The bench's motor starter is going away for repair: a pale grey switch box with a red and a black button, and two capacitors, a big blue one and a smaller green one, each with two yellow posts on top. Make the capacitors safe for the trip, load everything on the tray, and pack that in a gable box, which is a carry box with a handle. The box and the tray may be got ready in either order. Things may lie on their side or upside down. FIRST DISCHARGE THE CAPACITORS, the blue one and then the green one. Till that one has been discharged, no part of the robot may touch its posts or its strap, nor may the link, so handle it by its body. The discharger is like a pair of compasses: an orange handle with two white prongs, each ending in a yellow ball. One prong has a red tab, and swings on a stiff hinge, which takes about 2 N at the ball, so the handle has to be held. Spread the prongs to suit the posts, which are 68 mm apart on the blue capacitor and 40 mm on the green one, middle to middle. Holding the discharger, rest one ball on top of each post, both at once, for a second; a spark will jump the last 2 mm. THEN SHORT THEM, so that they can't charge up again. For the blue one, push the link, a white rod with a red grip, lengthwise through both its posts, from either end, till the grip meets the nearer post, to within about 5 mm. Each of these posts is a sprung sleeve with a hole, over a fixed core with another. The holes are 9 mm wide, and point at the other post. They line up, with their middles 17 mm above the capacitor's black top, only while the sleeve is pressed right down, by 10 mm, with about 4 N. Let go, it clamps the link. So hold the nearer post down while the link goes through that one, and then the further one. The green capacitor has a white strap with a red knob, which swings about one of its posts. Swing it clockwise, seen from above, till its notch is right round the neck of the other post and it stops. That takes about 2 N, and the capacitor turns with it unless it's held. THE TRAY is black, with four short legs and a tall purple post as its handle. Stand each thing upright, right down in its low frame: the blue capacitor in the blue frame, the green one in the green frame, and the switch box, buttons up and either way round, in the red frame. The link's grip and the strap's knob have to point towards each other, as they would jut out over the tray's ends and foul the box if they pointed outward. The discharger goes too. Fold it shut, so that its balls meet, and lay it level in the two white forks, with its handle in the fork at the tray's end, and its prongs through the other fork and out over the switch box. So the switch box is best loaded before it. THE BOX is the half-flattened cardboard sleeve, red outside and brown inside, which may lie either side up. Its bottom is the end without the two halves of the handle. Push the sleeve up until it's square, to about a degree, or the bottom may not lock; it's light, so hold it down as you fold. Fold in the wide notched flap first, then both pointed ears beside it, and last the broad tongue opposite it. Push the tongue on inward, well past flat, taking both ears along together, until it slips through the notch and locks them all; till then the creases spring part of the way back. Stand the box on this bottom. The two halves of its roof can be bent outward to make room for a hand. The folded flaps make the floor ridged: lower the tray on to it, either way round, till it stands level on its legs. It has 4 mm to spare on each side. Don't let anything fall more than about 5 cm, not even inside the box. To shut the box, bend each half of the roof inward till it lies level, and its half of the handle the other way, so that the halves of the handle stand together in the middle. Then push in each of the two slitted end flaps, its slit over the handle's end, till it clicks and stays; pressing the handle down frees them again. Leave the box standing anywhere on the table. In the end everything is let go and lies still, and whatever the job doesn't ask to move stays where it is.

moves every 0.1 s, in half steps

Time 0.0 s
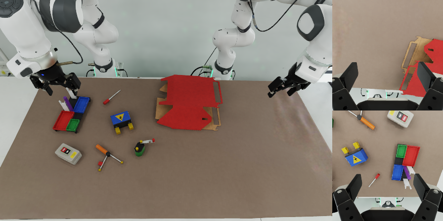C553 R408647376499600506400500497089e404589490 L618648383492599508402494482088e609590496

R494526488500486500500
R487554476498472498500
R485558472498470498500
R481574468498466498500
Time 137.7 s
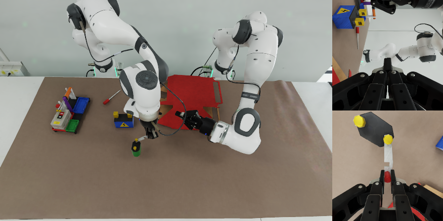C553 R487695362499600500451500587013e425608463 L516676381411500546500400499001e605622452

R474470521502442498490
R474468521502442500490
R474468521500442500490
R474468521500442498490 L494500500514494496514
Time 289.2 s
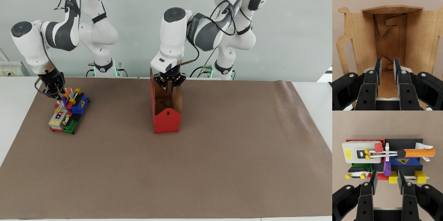C553 R380685407500600500515500599039e403586521 L508666403500600500400500490022e589593492

L472568517500492500500
L482584514500492500500
L488594512500494498500
L490598510
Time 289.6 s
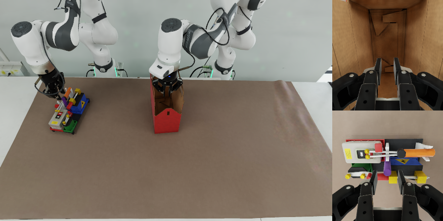C553 R380685407500600500515500599039e403586521 L506678406499600500401499489022e588593492

L488600510
L488572506500496498540
L488544502500496498540
L488520496500496498540
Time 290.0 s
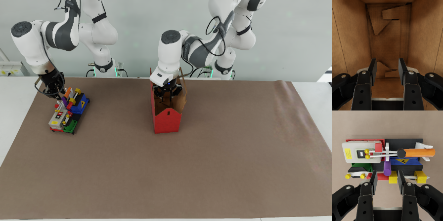C553 R380685407500600500515500599039e403586521 L506688408499600501401499489043e588594492

L486506494498496498540
L486504494498496498539
L486504494498496498526
L488504494498496498514
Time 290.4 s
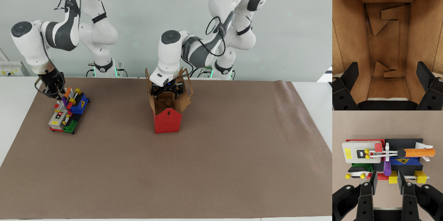C553 R380685407500600500515500599039e403586521 L506688408499600501401499489087e588594492

L488504494
L488504494
L490506492
L490506492
L490506492
L490506492
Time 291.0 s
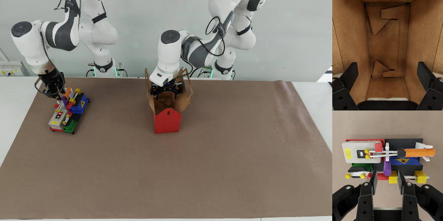C553 R380685407500600500515500599039e403586521 L506688408499600501401499488088e588594492

L490506492
L492504492
L494460490
L498412488
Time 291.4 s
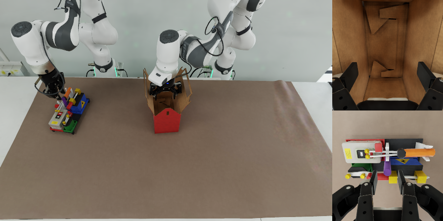C553 R380685407500600500515500599039e403586521 L504688408499600500401499488088e587594491

L502372490
L506348494
L510342500
L512346506
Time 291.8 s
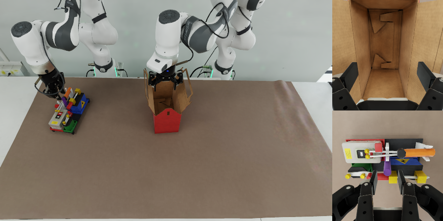C553 R380685407500600500515500599039e403586521 L504666406499600499401499487088e588593493

L528374509502500498493
L544400511502502498493
L570436513504502498478
L592462516504504498485
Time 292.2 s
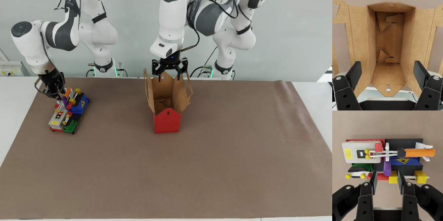C553 R380685407500600500515500599039e403586521 L509652406500600498401500486072e589592495

L596478520504504500486
L603488526504504502483
L609492534504504502483
L607492536504504502485
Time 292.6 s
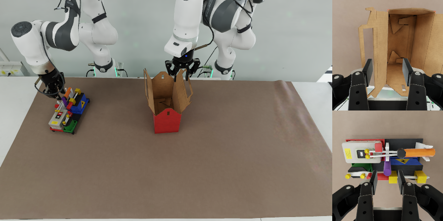C553 R380685407500600500515500599039e403586521 L522650406502600499401501486049e594590501

L609492536502504502484
L607494534502504504484
L603496534502504504485
L603496534502504504483
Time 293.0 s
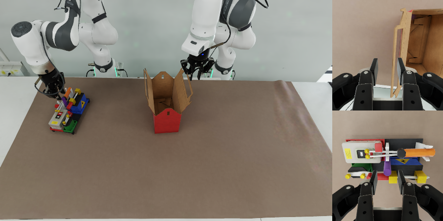C553 R380685407500600500515500599039e403586521 L537649407502600500401502485032e599588509

L599496532502504506484
L593498532500504506486
L567498529500504506500
L557500529500504506484
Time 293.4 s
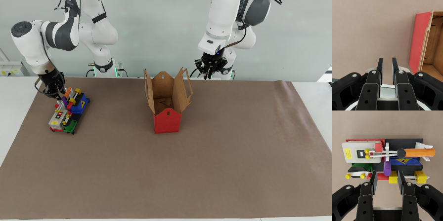C553 R380685407500600500515500599039e403586521 L550649409502600500401502485015e602587516

L547500529500506504484
L543500525502506504485
L542500523502506504500
L536498523500504506500
